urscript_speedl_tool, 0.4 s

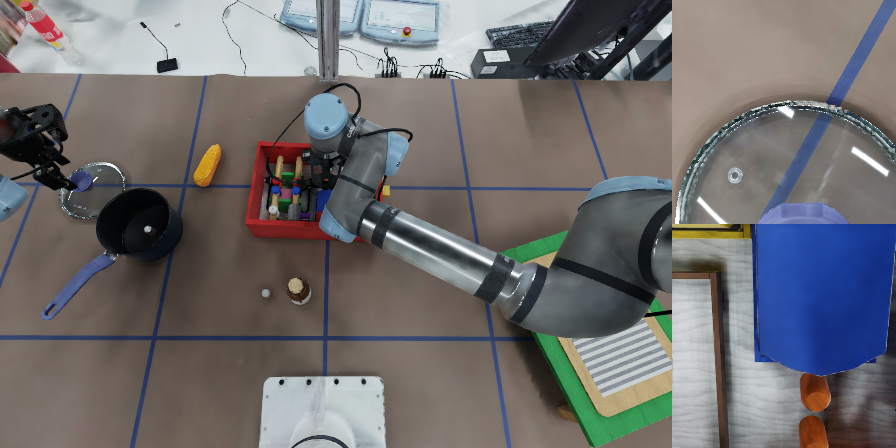R -10 745 456, 1 97 26, -100 0 4, 20. L -654 696 395, 0 100 0, 49 0 -87, 76. Camera 788, 1 93 36, 100 -1 0

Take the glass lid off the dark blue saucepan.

speedl(in_tool([0.003, 0.000, 0.011, 0.00, 0.00, 0.00]), a=5) # right
rq_move(255) # right
speedl(in_tool([0.000, 0.000, 0.000, 0.00, 0.00, 0.00]), a=5) # left
rq_move(33) # left
